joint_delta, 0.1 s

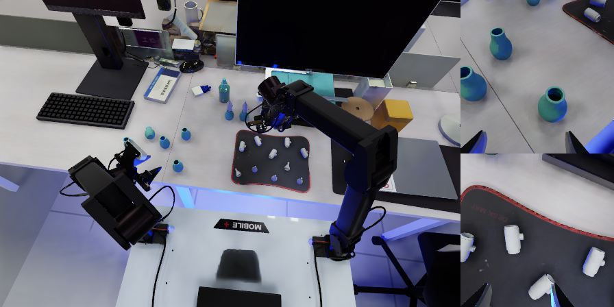R joints 35 106 92 -58 6 17, 352 -74 117, 27 9 -96, 30 -95 -1, 43. L joints 53 59 26 -62 65 96, 196 300 96, 67 -57 -47, -64 -77 3, 56. Camera -156 32 819, 49 2 -87, 7 -100 1

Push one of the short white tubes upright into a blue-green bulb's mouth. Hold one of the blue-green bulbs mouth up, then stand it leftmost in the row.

R502568596423485496499 L507556513458475607499
